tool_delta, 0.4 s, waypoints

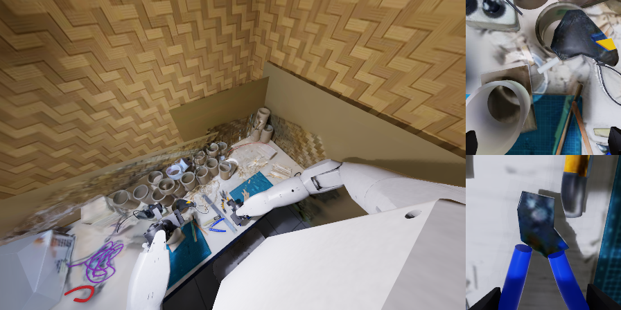R 39 913 152, -2 100 5, 76 -2 65, 56. L -312 716 95, -24 91 34, 81 0 58, 89. Base. Head -35 56. Camera 944, 0 82 57, 100 0 0

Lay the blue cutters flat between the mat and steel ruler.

R489487506500499500494 L500500500500500500500 B500500500 E500500
